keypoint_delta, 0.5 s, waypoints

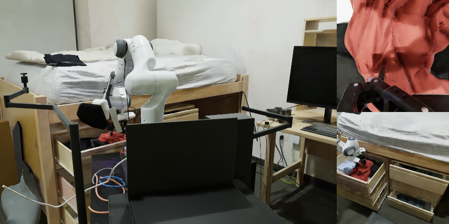R -363 609 1835, -10 99 8, -72 -1 -70, 88. Camera 133, 0 24 97, 100 0 0

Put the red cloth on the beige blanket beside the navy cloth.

R493522507500499504501501503
